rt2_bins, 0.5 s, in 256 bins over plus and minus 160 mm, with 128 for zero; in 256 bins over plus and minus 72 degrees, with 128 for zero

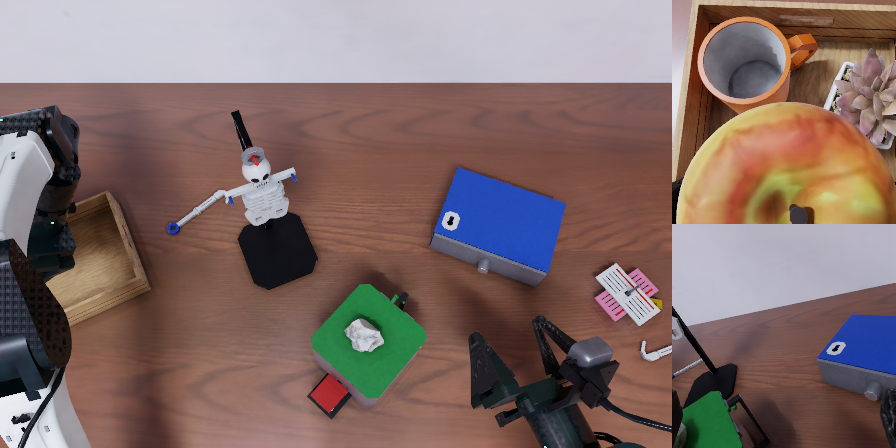R 233 -202 185, 94 32 -6, 29 -90 -34, 96. L 369 444 101, -29 52 -81, 88 48 -1, 66. Camera 74 -4 803, 44 1 -90, 0 -100 -1

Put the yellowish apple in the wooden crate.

0 128 128 128 128 128 128 0 126 128 92 128 131 128 138
